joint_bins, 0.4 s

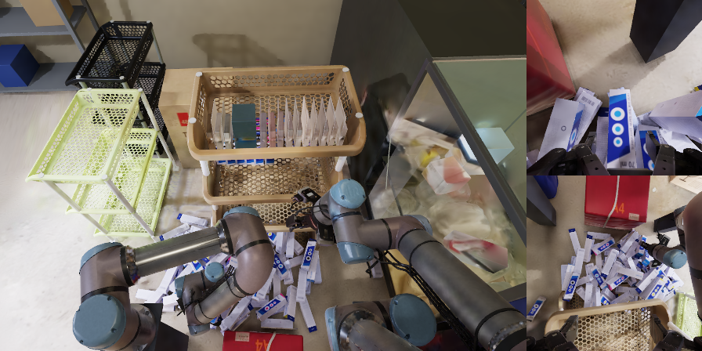R joints 97 -111 145 -133 -76 10, 284 -152 118, 12 25 -96, 0 97 25, 88. L joints 19 5 124 -210 -99 -42, 159 200 -435, -21 9 -97, 45 89 -1, 65. Camera -114 -22 1028, 56 0 -83, -1 -100 -1

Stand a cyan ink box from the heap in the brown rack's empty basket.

128 128 128 128 128 128 255 126 137 120 127 128 126 188
